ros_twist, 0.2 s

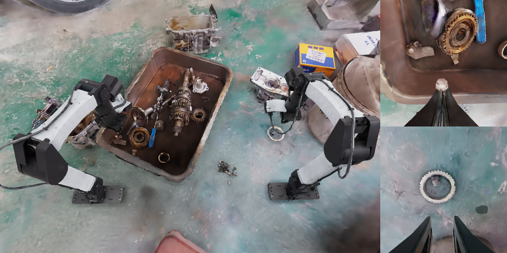R 282 -380 126, -1 0 -100, 100 -9 -1, 26. L 226 307 160, -6 -5 -100, -38 -92 6, 5. Camera -170 23 928, 47 0 -88, -2 -100 0

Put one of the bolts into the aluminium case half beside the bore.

right_twist: {linear: {x: 0.000, y: 0.000, z: 0.000}, angular: {x: 0.00, y: 0.00, z: 0.00}}
right_gripper: {position: 0.025}
left_twist: {linear: {x: 0.080, y: 0.256, z: 0.013}, angular: {x: 0.10, y: 0.02, z: -0.16}}
left_gripper: {position: 0.000}
